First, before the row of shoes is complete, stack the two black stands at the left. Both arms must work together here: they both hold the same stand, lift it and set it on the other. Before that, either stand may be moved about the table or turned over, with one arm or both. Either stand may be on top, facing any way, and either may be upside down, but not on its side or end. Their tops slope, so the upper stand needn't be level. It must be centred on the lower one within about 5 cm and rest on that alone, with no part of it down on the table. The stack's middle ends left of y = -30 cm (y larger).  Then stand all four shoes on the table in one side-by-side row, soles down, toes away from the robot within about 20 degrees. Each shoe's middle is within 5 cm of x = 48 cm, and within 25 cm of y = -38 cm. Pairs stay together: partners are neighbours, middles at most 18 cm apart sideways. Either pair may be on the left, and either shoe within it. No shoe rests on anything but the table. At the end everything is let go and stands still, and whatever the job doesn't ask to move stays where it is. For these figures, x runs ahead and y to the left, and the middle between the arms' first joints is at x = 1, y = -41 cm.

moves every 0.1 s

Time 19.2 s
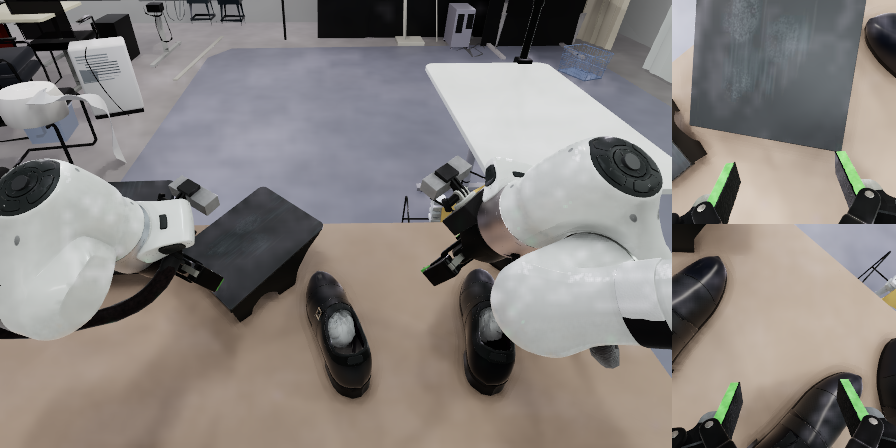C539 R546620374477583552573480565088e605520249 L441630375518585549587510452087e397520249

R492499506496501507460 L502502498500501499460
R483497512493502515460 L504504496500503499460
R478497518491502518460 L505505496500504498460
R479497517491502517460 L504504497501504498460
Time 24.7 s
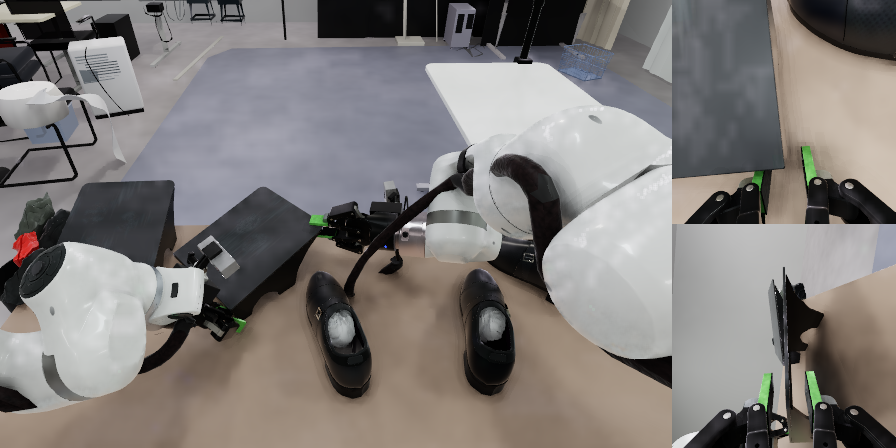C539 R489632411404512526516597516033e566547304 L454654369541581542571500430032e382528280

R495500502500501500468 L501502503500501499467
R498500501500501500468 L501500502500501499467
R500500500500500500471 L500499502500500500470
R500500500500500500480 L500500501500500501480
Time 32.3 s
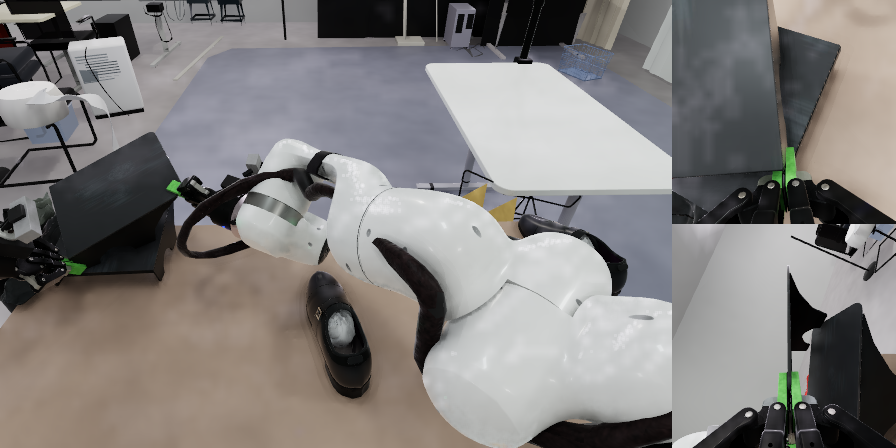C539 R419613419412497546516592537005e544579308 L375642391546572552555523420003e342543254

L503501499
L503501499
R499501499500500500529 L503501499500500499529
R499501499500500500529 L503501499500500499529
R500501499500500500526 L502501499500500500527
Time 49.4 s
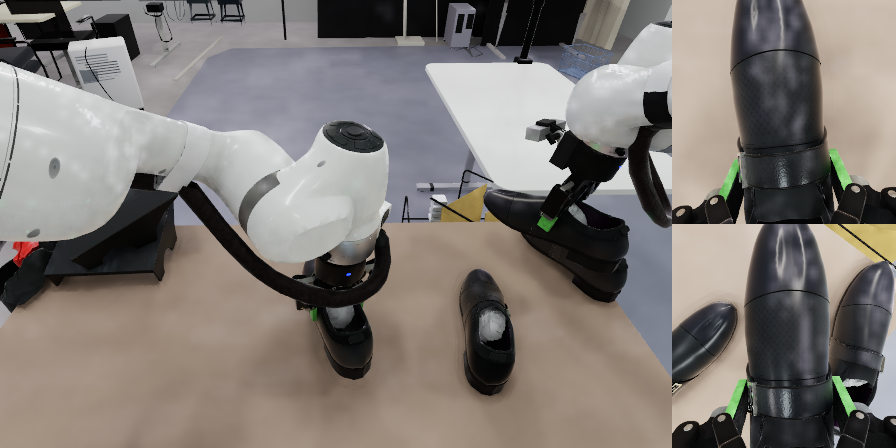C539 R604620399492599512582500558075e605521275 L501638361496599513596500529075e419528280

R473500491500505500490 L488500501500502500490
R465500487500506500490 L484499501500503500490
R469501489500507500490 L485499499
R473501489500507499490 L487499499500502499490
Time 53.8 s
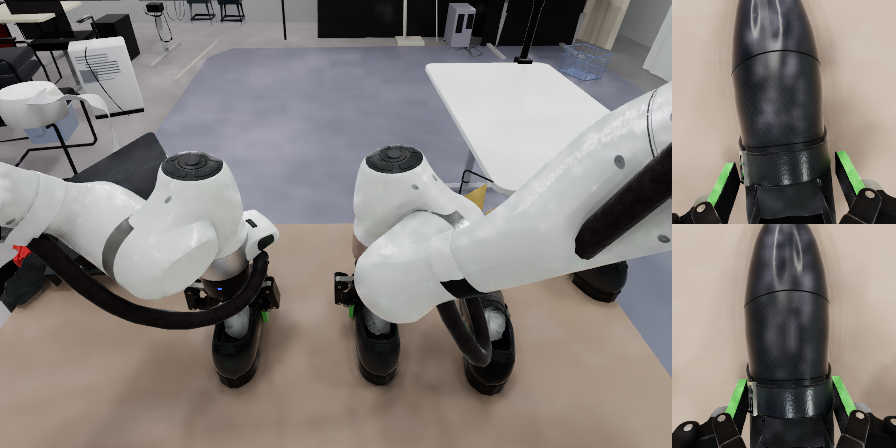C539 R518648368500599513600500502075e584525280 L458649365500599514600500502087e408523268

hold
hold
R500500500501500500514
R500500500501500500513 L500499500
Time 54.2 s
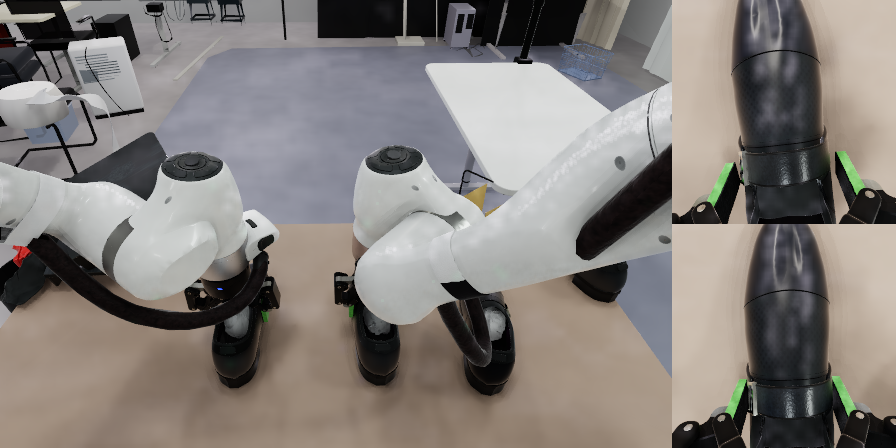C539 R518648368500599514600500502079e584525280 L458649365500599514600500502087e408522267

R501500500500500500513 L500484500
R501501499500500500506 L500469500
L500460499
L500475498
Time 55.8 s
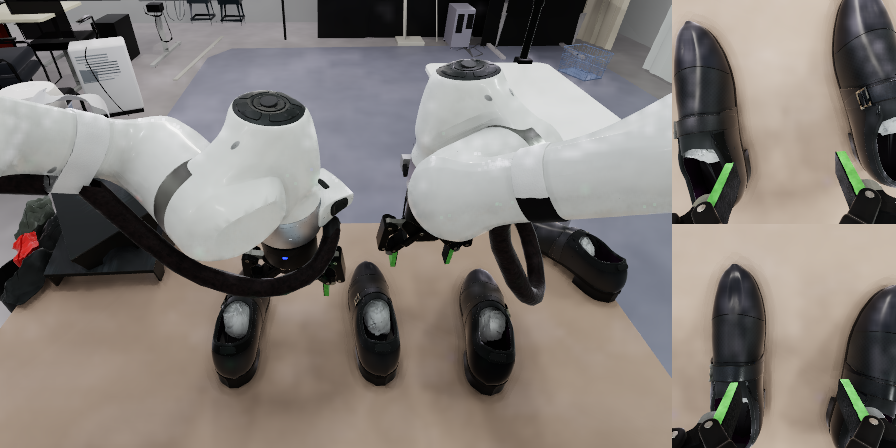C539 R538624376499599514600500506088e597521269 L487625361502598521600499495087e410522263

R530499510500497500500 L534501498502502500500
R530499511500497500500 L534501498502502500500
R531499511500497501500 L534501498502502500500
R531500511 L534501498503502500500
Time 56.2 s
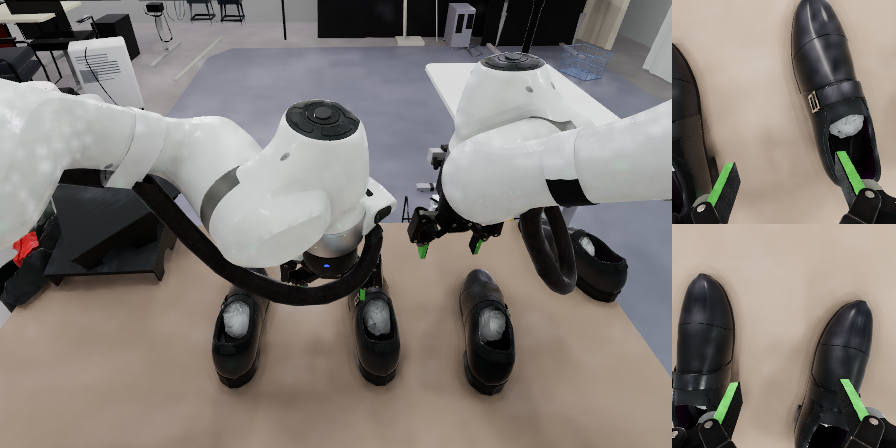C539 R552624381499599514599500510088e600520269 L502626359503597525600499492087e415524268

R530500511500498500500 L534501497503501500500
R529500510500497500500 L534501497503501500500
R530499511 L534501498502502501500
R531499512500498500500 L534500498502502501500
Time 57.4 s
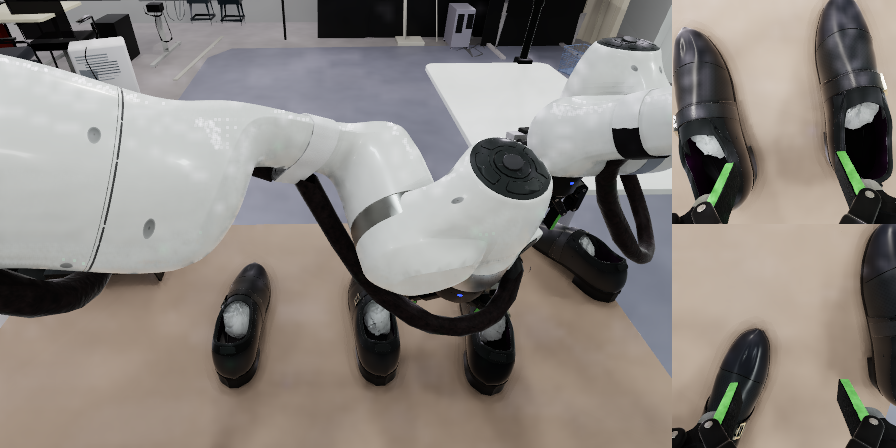C539 R591623395497599514598500520088e604521273 L545627354507593535598499483087e434536282

R529500512499497500500 L534500499503501500500e520519514
R530500513 L535500498502502500500
R530500513500498501500 L534501498502502500500
R530499511500497500500 L534501498503502500500
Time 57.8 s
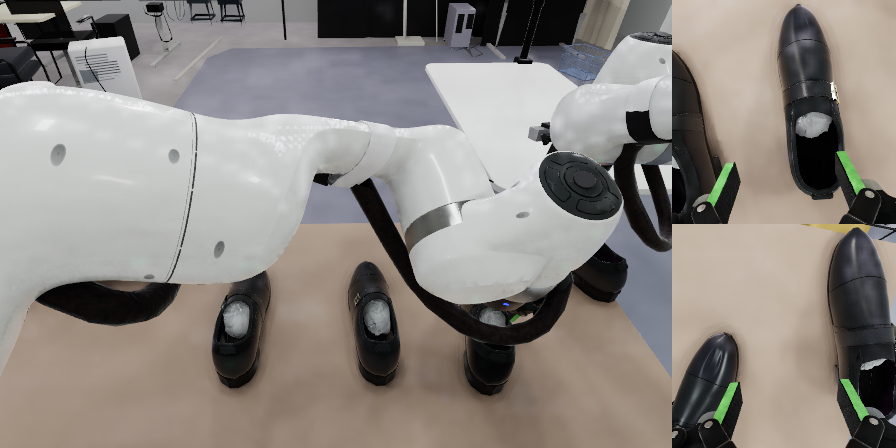C539 R604623400497599514597500523088e604522277 L559627352509592538598499479087e443543286

R530499512 L535500498503501500500
R530499512499498500500 L519500500
R530500513499497501500 L506499503
R517500507 L497499504
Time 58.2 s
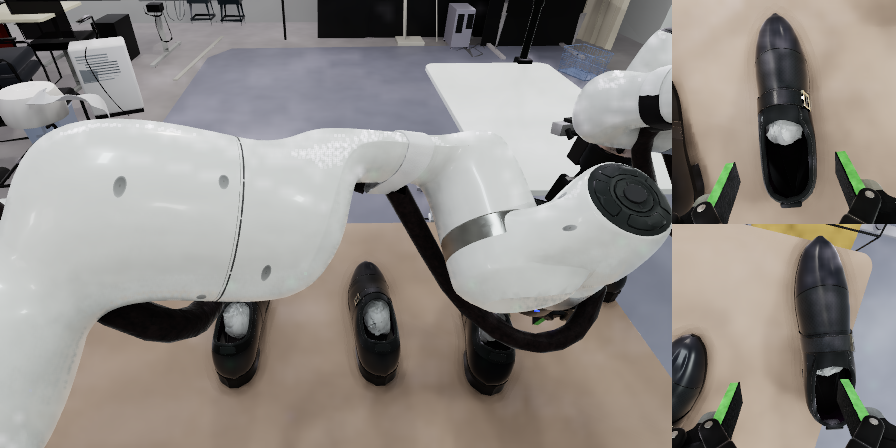C539 R616623405496599513596500526088e604523282 L566627352508591540598500479087e448548287

R514499506 L498499502
R514499506500498500500
R521499508
R512501505
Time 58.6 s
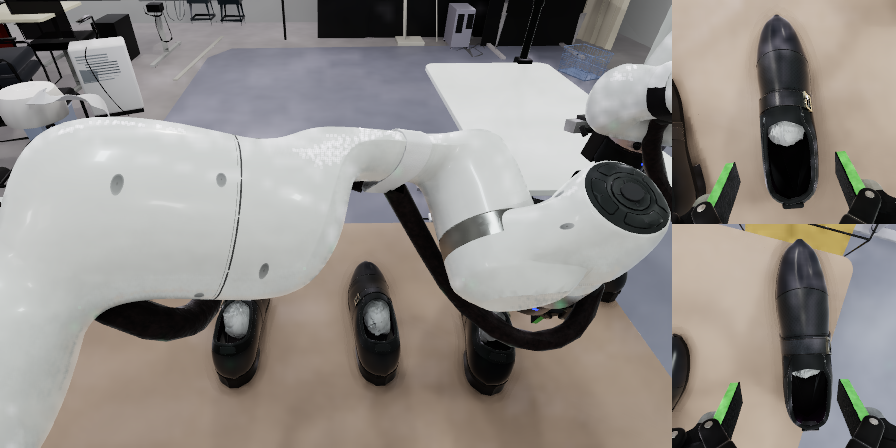C539 R623622408496599513596500528088e604525285 L566627352508591540598500479087e448548287

R506500504
R506500504500499500500
R510500504
R508500503
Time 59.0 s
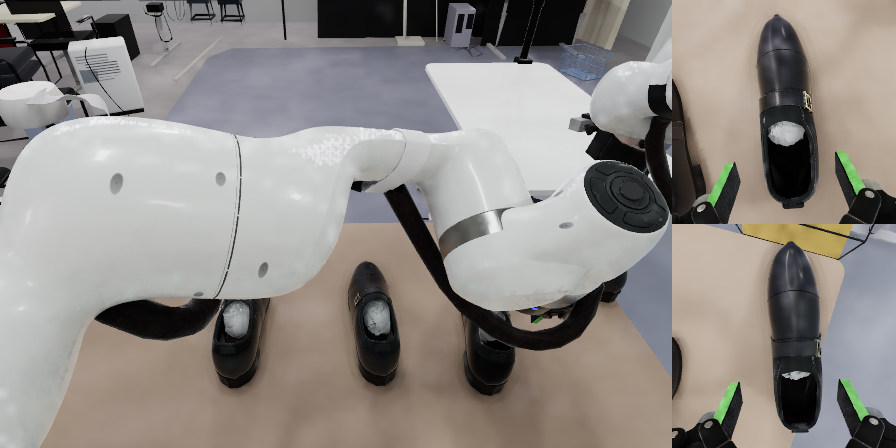C539 R626622409496599513596500529088e604525287 L566627352509591540598500479087e448548287

R506500503
R507500503500499500500
R507500503
R506500503
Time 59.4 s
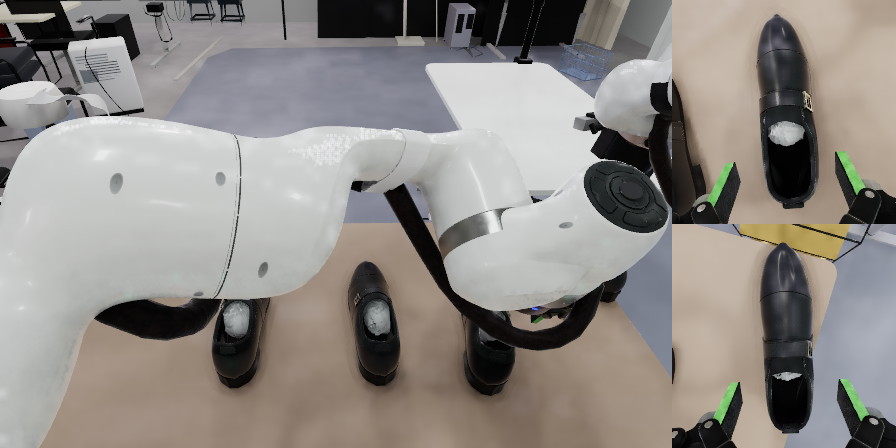C539 R629622410496599514596500529088e604526288 L566627352509591540598500479087e448548287

R503500502
hold
hold
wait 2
R501513495500499500500 L502512506
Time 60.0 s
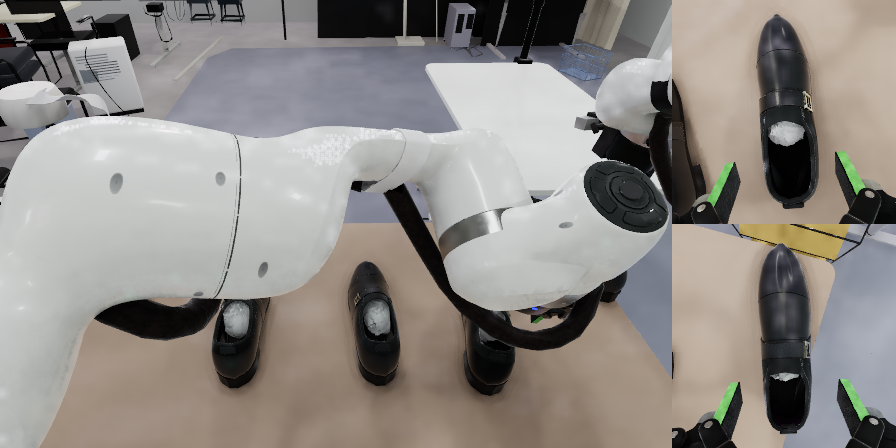C539 R629623410496599513595500530088e604526289 L566627352508591540598500479087e448549287

R502525489 L504523511
R502534490 L506530516
R500532495 L506527516
R498531502 L505523516
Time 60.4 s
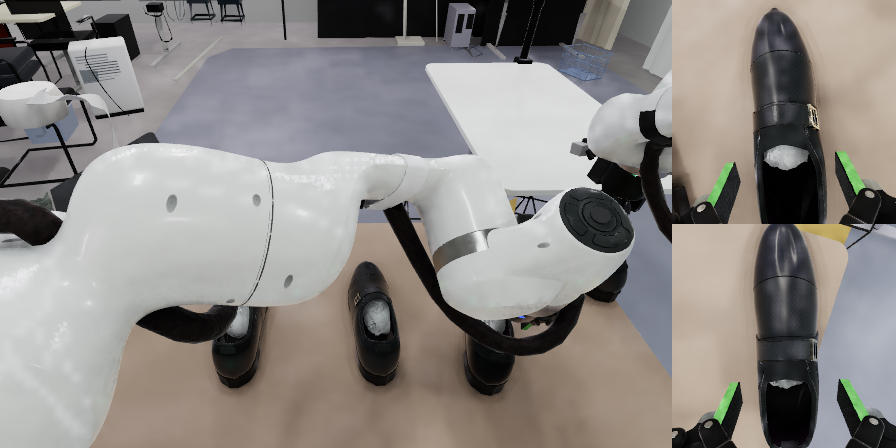C539 R630635407496599513595500530088e603527291 L567639357508592539598500479087e451554291

R498533505 L505524516
R498530506 L505523513
R499525504 L504518509
R499516502 L502511504
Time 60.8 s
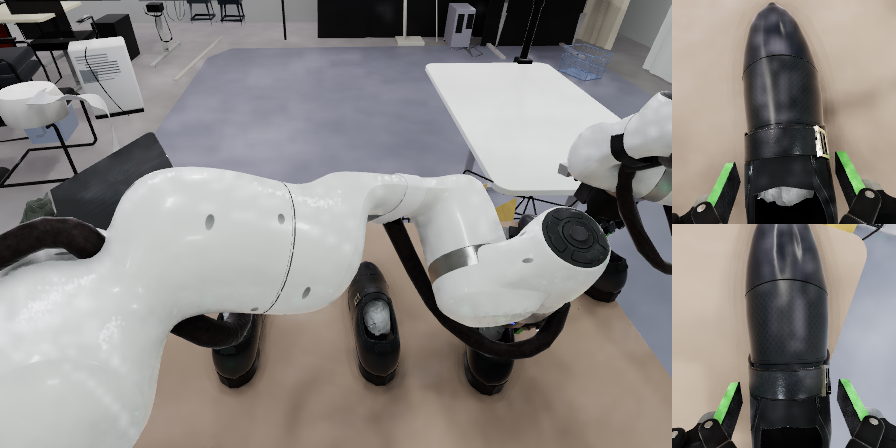C539 R629647408496599513595500530088e601530297 L568647361509592539598500479087e454559294

R500511501 L502509502
R500505501500499500469 L502505501501500500470
R500501500500499500469 L501502501501500500470
R500499500500500501472 L501499502501500500472
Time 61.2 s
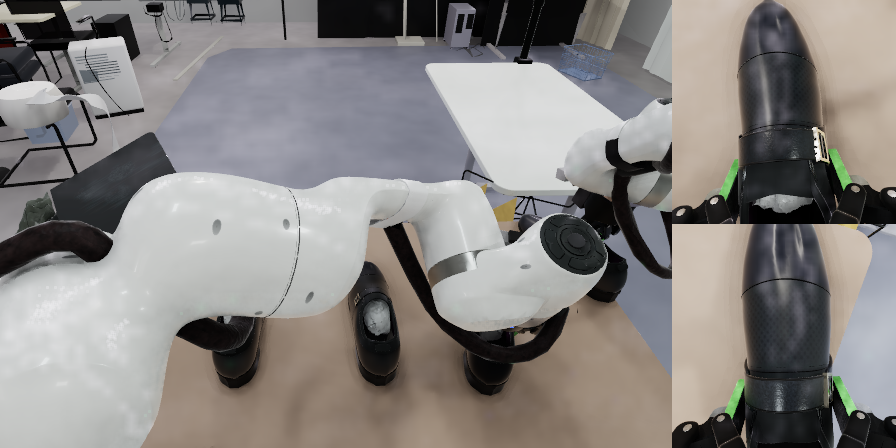C539 R629649409496599513595500531076e601531298 L568649361509592539598500478075e454560294

R499499500500500501482 L500500502501499500482
R499500500500500500482 L500500502501499500482
R499500500500500500482 L500500502501500500482
hold
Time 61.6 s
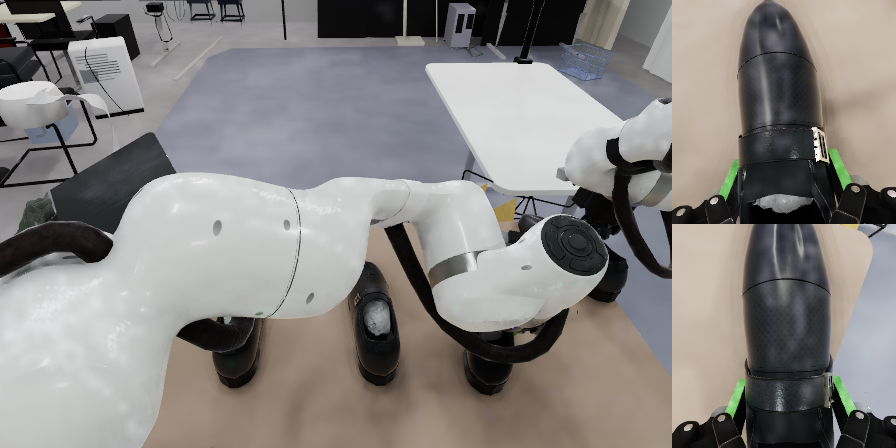C539 R629649409496599513595500531075e601531298 L568649361509591539598500479075e454560294

hold
hold
hold
R500477500 L500481500
R500455500 L500462500
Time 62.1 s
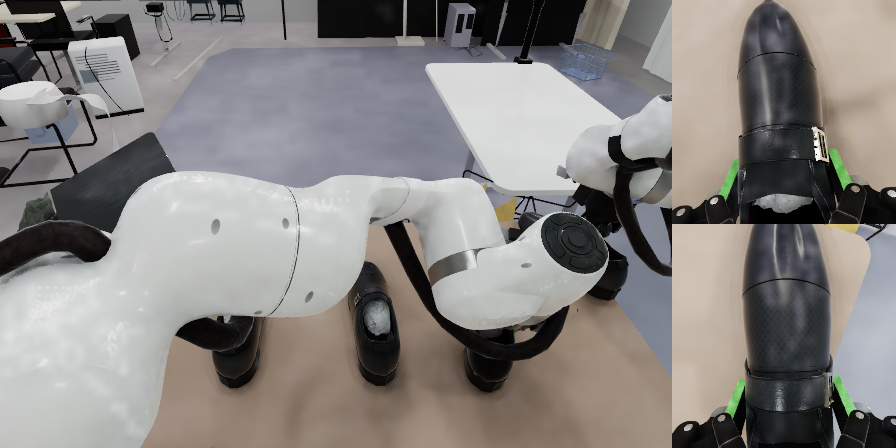C539 R629644409495599513595500531075e601530297 L568645362509591540598500479075e454559293

R501461499 L500451499
R502487497 L499460496
R503510499 L500476497
R502504502 L501488498
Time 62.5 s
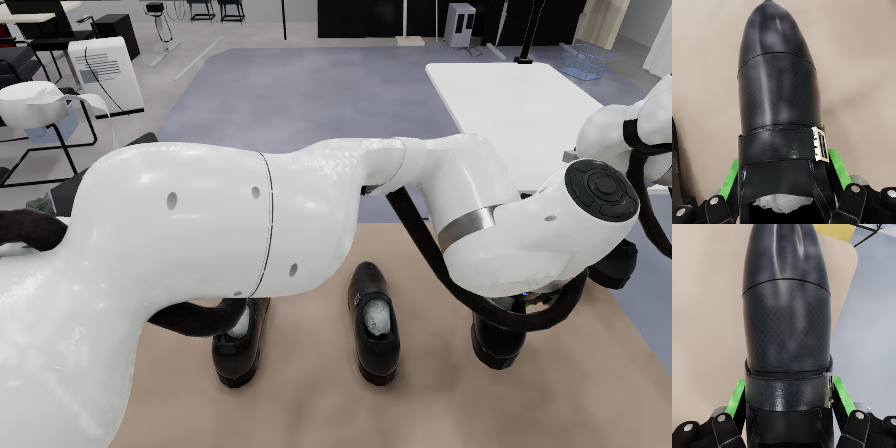C539 R629639408496599513595500531075e602528294 L568631362509591541598500479075e452555291

R501495501 L501485498
R501496500 L500485497
L500483497
L500486497
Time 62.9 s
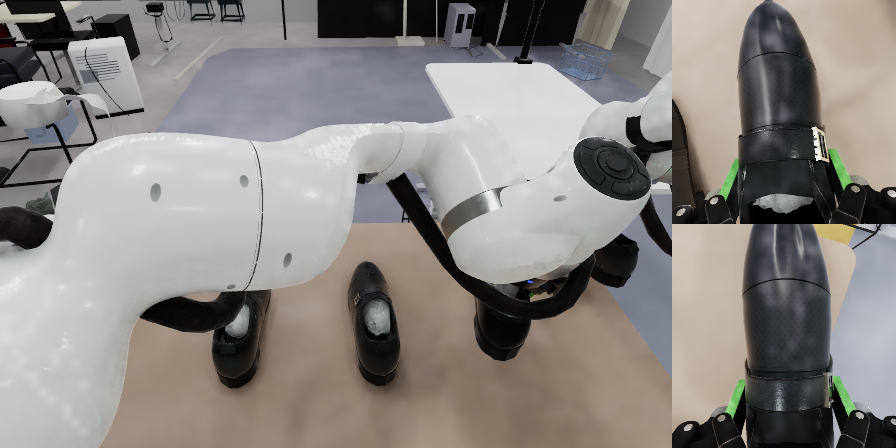C539 R629638408495599513595501531075e602528293 L568625362509591541598500479075e452554291

L501490498
L500491498
L500491498
L500491497
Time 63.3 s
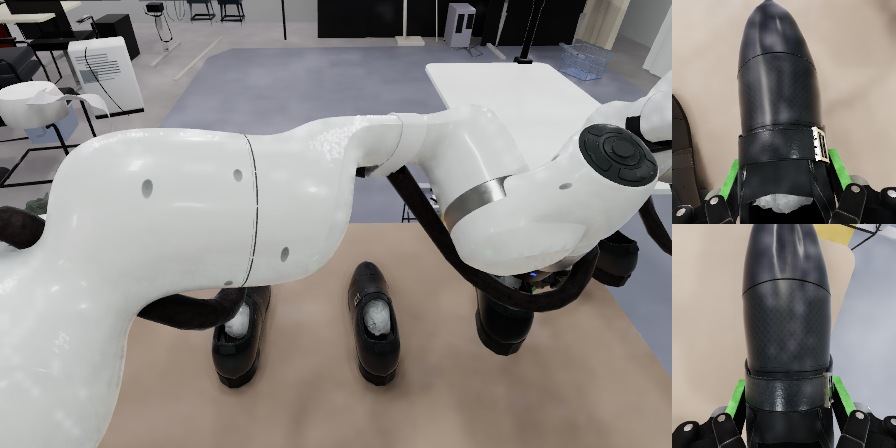C539 R629638409495599513595500531075e602528293 L568622363509591541598500479075e452554290

L501491497
L501493497
L500496497
L500498497
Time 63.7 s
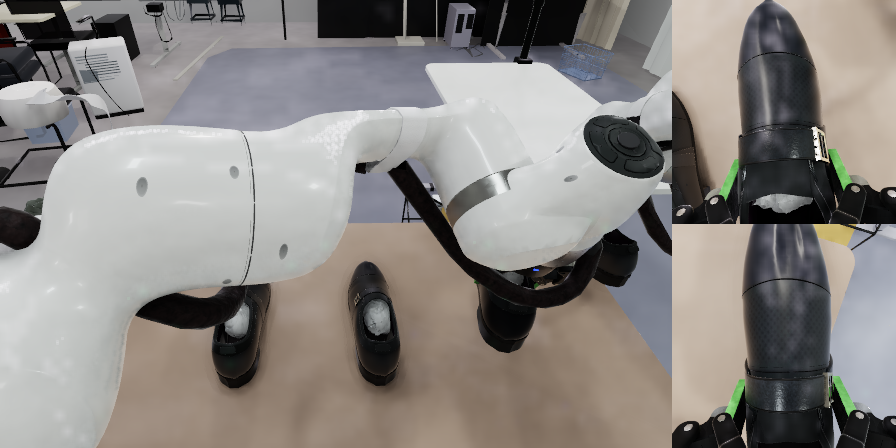C539 R629638409495599513595500531075e602528293 L568621362509591541598500479075e452554290

L500498498
L500498498
L500498498
L500498498
hold
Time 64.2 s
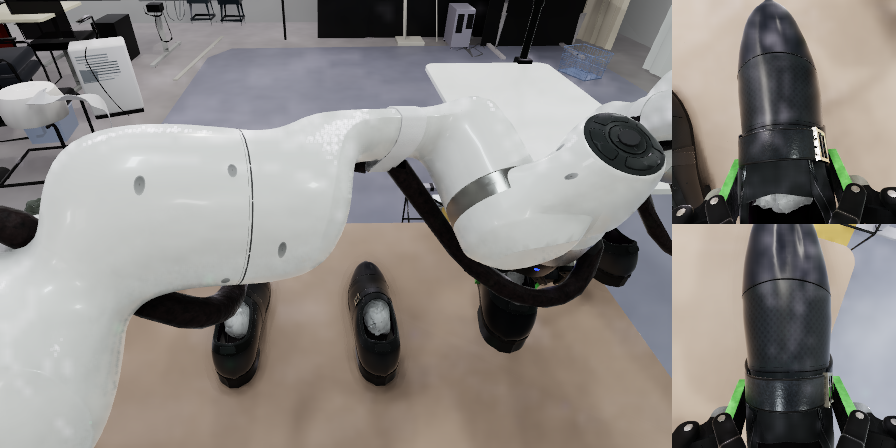C539 R629638409495599513595500531075e602528293 L568620362509591540598500479075e451553290

hold
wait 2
R488500493500502500490 L486500501500499500490
R475500487500503500490 L471500502500497500490
R465500482501503500490 L462500502500497500490
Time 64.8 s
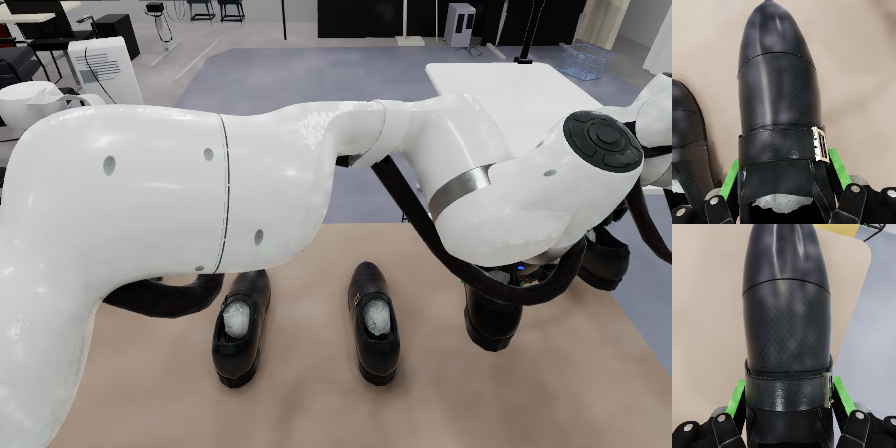C539 R622638405496599513596500528075e602527290 L560620363507591540598501481075e446548289

R468499482501503500490 L464500501500497500490
R472500482500503500490 L468502500
R471499483500503500490 L467501501500497499490
R469499484500503500490 L465500501500497499490
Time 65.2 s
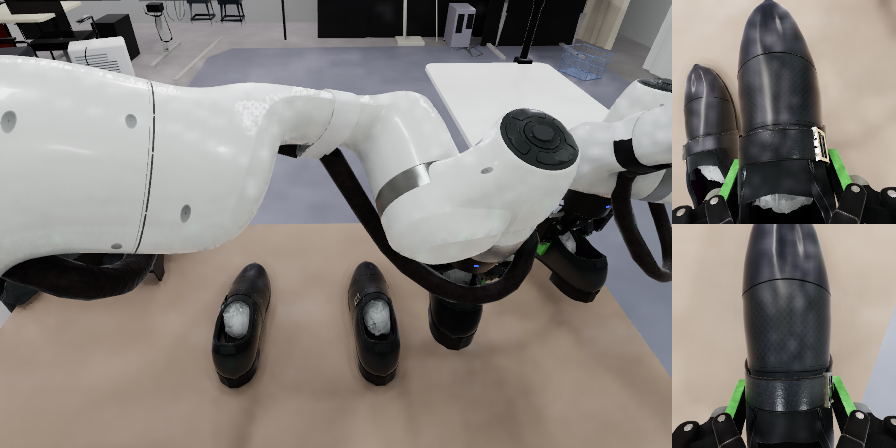C539 R609638399496599513597500524075e602523282 L546620363505591540599500485075e436539286

R469500483500504500490 L465500501500497499490
R470500483500504500490 L467501500
R470499484501503499490 L466501501500497500490
R470499483500503500490 L466500501500497500490
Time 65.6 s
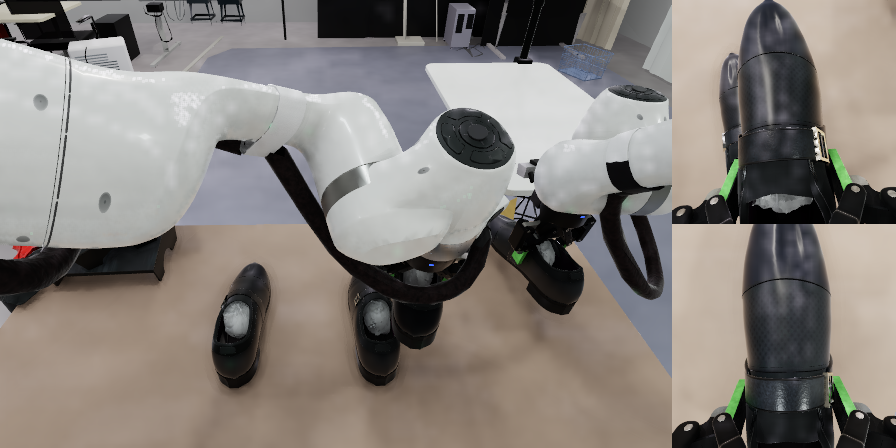C539 R596638392497599514598500519075e603522276 L531620364504592540599501490075e428532281

R470500483500503500490 L467499501500497499490
R470500483500503500490 L466500502500498499490
R470499484501503500490 L465501503500498500490
R469499483500503500490 L467500502500497500490
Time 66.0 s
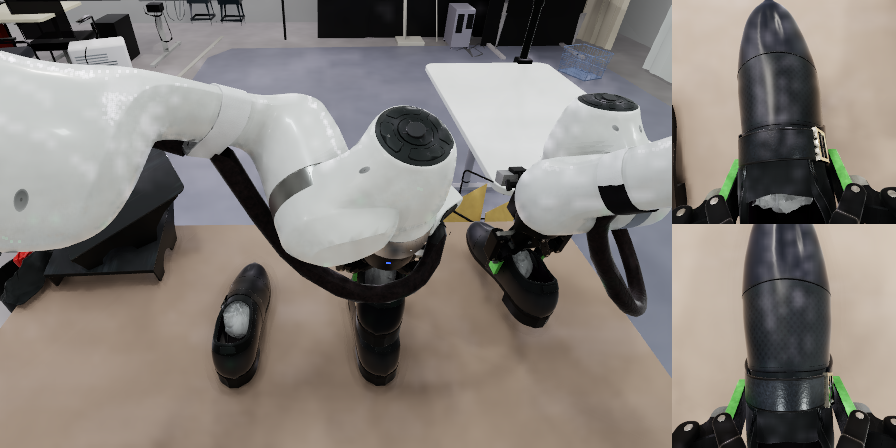C539 R583638385498599514599500515075e604521271 L517620365502592540600501494075e421527274

R471499484500503500490 L467499501500497499490
R470499484500503500490 L466499502500497499490
R470499483500504500490 L465500502
R470500483500504500490 L466500502500498500490
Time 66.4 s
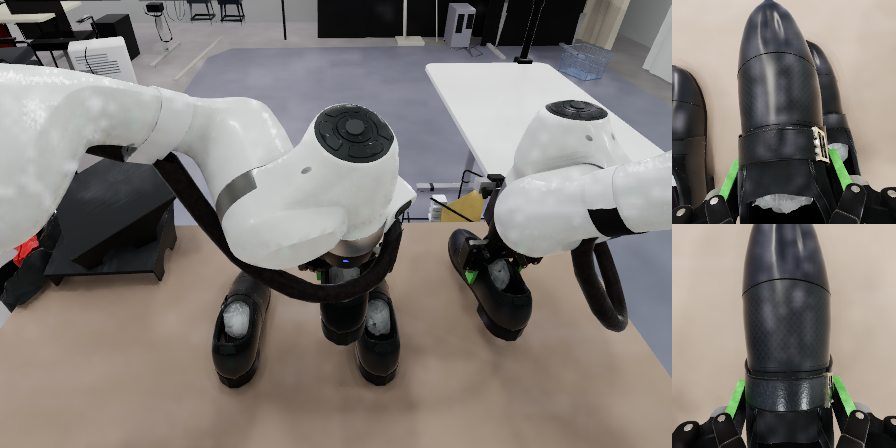C539 R571638378498599514600501510075e603520268 L503620365500592540600501498075e415524268

R470500483500503499490 L467500502501497499490
R470499484501503499490 L470502502501497499490
R470499483500503500490 L474507501500498499490
R471499483500503500490 L481515501
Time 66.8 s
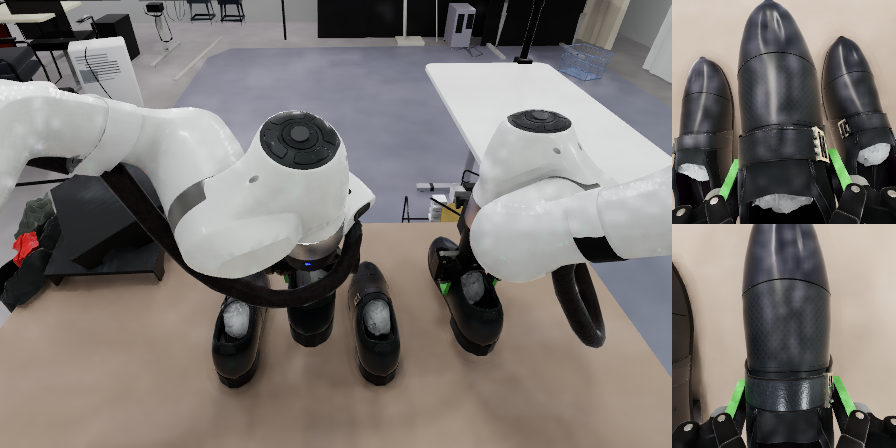C539 R558638372499599514600500505075e602520266 L491622366499592540600500501075e411522262

R471499484500503500490 L487519502
R475505486500503500490 L494527501
R481511489 L498531502
R493520496 L501532503
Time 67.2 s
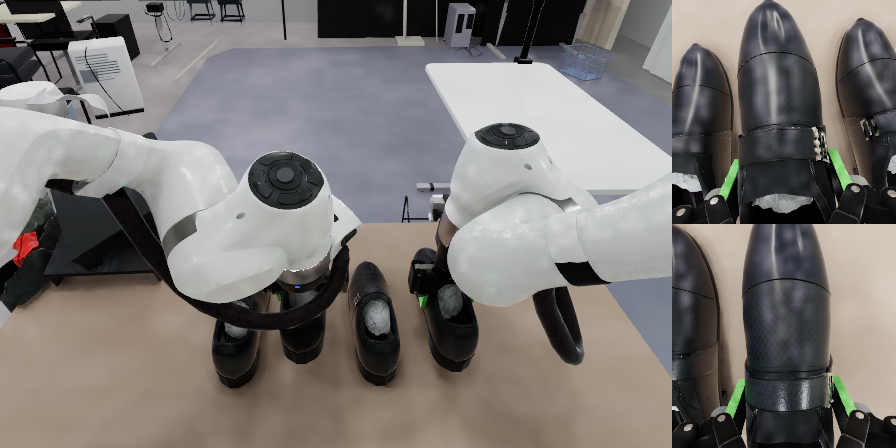C539 R548641366500599514600500502075e600520267 L488634365499592540600500501075e412523266

R497522500 L501526503
R501519500 L501519502
R500510500 L501515501
R500504500 L501513502
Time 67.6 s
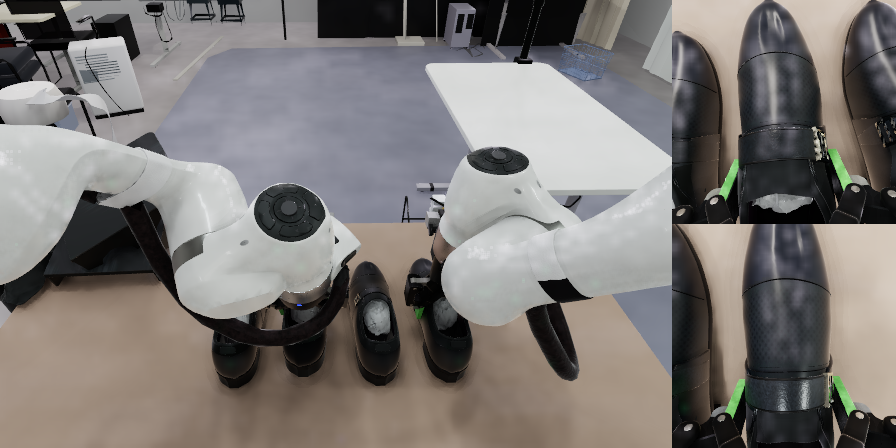C539 R548648366500599514600500502075e597521270 L488642365499592540600500501075e414524271

R500502500 L500511502
R500503500 L500509502
R500503500 L500507502
R501503500 L501506502
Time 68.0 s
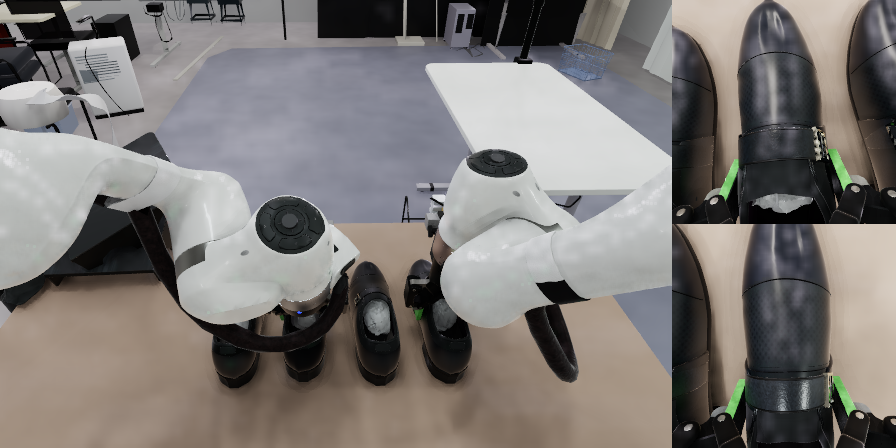C539 R548649366500599514600500502075e597521271 L488646366499592540600500501075e415525273

R501501500500501500514 L501507502
R500500500500501500513 L501507502
R500499500500500500513 L501506502
R501500499500500500506 L501503502
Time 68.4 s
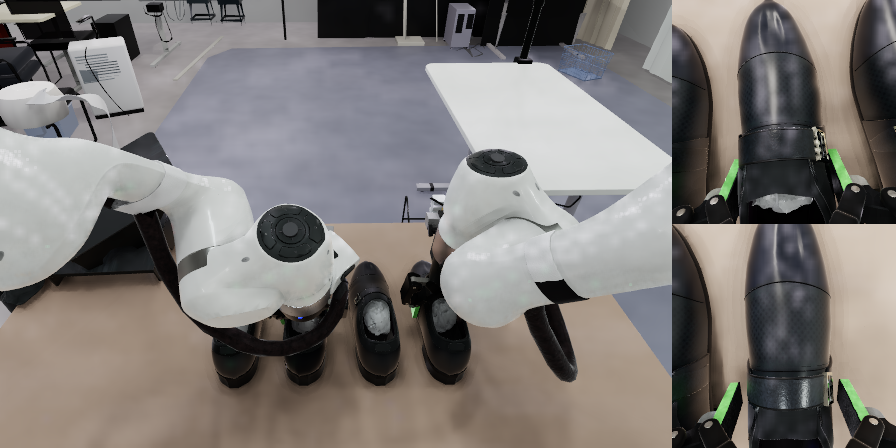C539 R548649367499599514600500502088e597521271 L488649366499592540600500501075e415525275

R501501498
hold
hold
hold
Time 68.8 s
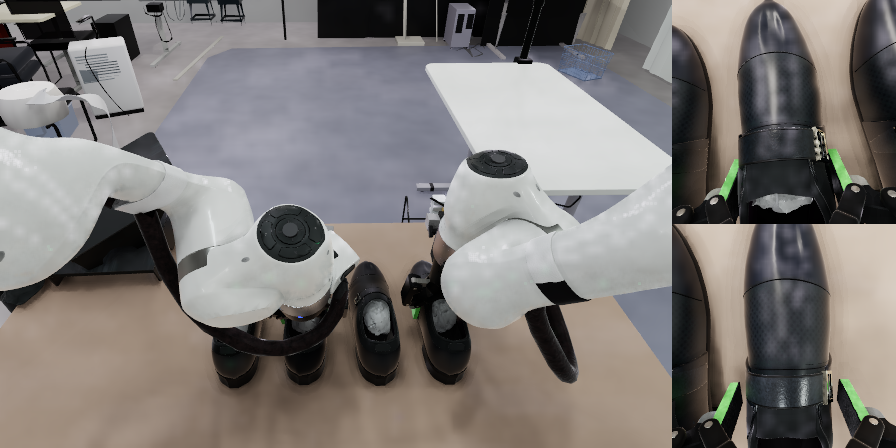C539 R548649366500599514600500502088e597521271 L488649366500592540600500501075e415526275

hold
hold
hold
hold
L500499500500499500514
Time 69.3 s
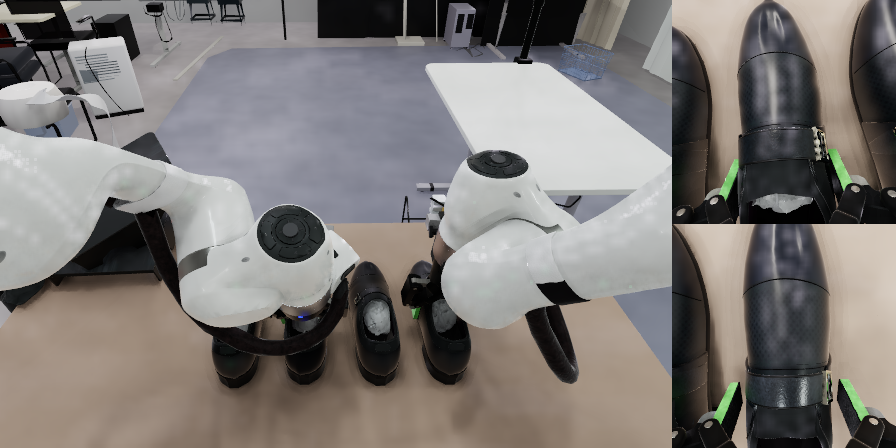C539 R548649366499599514600500502088e597521270 L488649366500591540600500502075e415526275

L500499500500499500513
R500485500 L500499500500500501513
R500470500 L499501499500500501505
R501465499 L499501498
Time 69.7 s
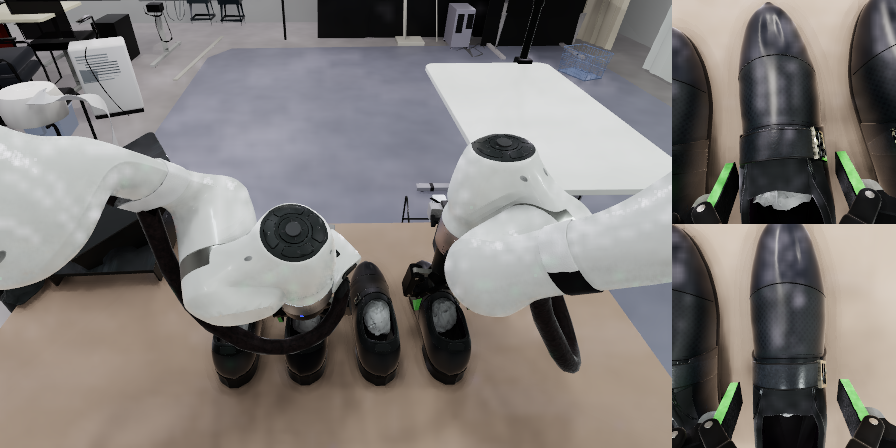C539 R548641366499599515600501501088e600520266 L488648366499591541600500502087e415525274

R501463499 L499481499
R500461500 L499460499
R500452500 L499447499
R500451498 L499451497
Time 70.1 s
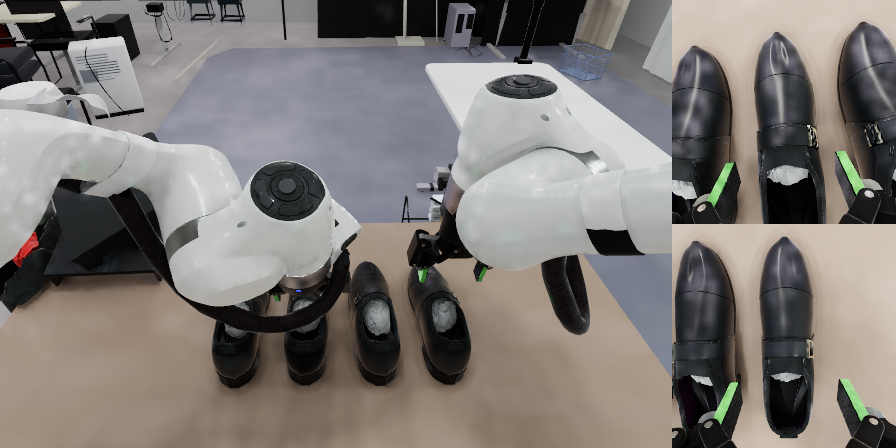C539 R548623366499599515600500501088e605519259 L488632366499591542600500502087e412523266

R500474499 L501470498
R499494500 L500481499
R499506500 L500489498
R498502501 L500489499
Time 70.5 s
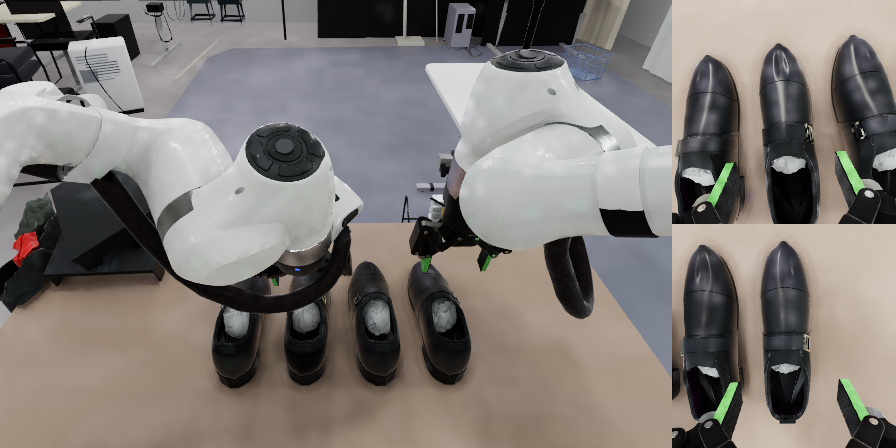C539 R548619366500599514600500501088e606519258 L488624366499591541600500502087e410522262

L500490499
L500492498
L500494498
L500493499
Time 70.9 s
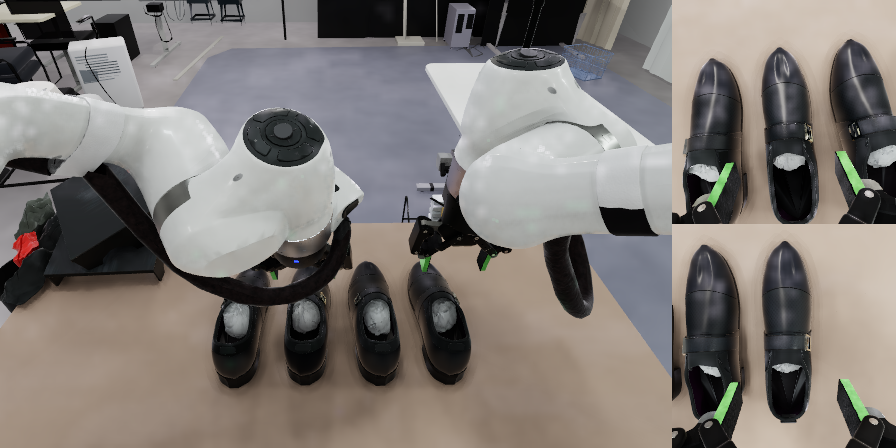C539 R548619366500599514600500501088e606519257 L488620366499591541600500502087e409521260

L500492499
L500495499
L500498498
hold
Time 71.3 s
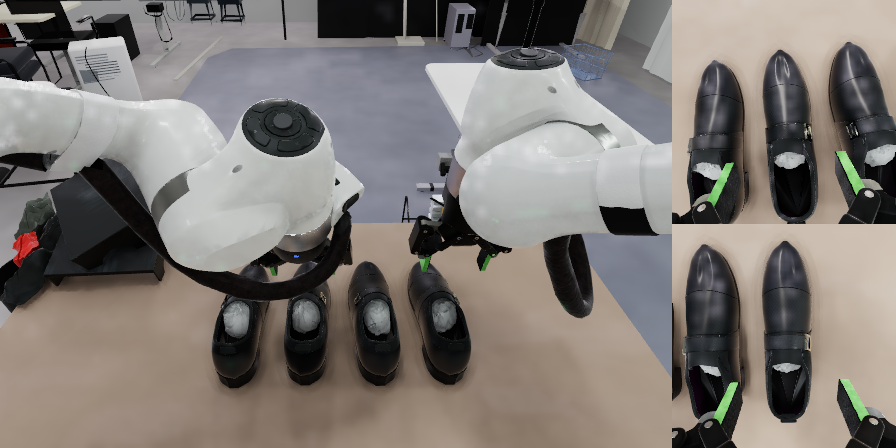C539 R548619366499599514600500502088e606519258 L488619366499591541600500502087e409521259

hold
hold
hold
hold
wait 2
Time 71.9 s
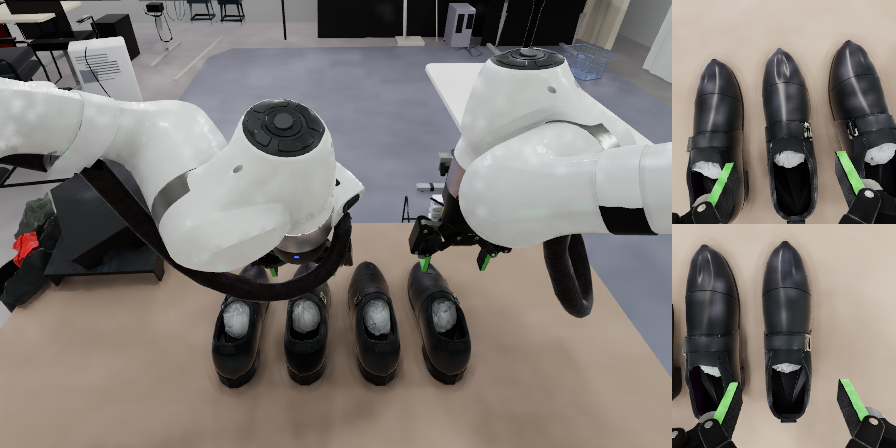C539 R548619366499599514600500502088e606519258 L488619366499591541600500502087e409521259

hold
hold
hold
hold
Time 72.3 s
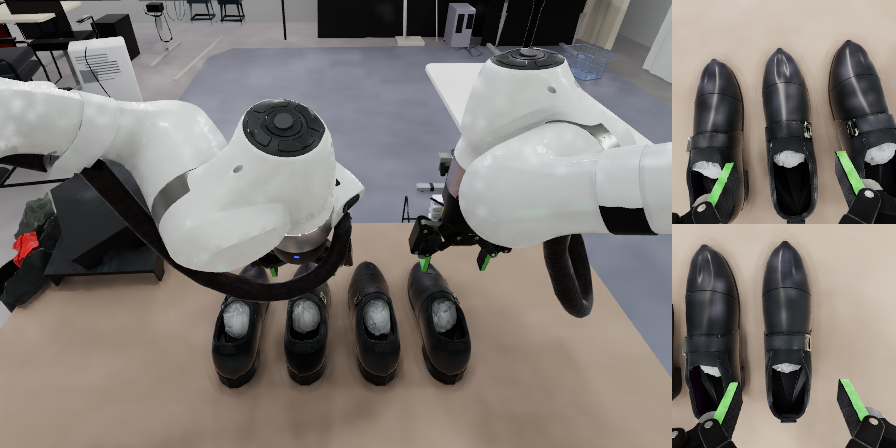C539 R548619366499599514600500502088e606519258 L488619366499591541600500502087e409521259

hold
hold
hold
hold
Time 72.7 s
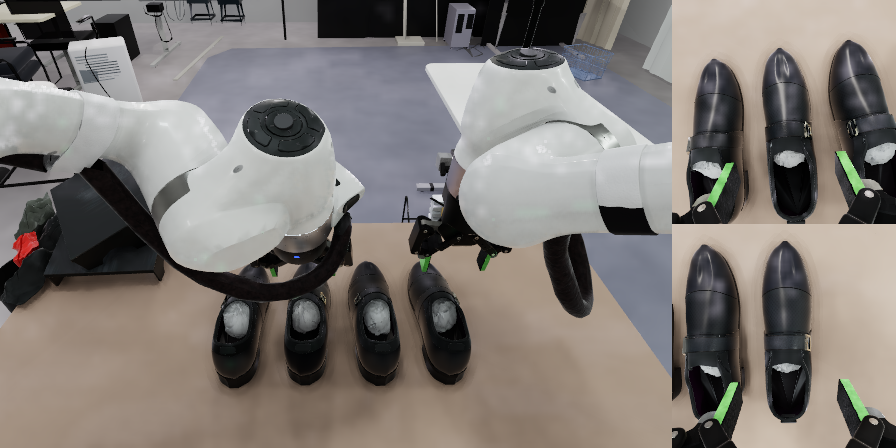C539 R548619366499599514600500502088e606519258 L488619366499591541600500502087e409521259

done
